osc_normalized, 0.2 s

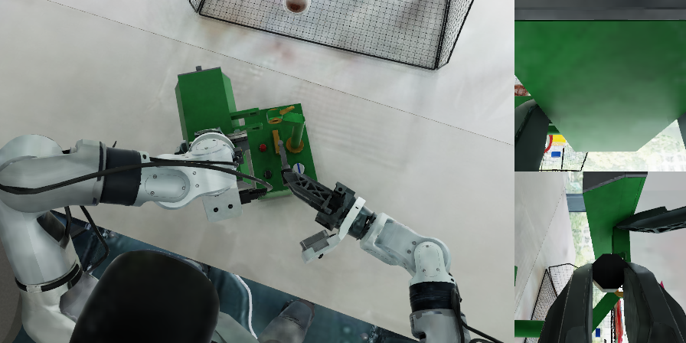R 277 -62 186, 25 97 -4, 2 4 100, 18. L 288 66 204, 43 25 -87, -50 86 0, 69. Camera 83 -81 889, 26 10 -96, 33 -95 -1

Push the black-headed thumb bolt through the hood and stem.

[0.001, -0.001, 0.004, 0.001, -0.004, 0.001, 0.93, 0.000, 0.000, 0.000, 0.000, 0.000, 0.000, -0.31]
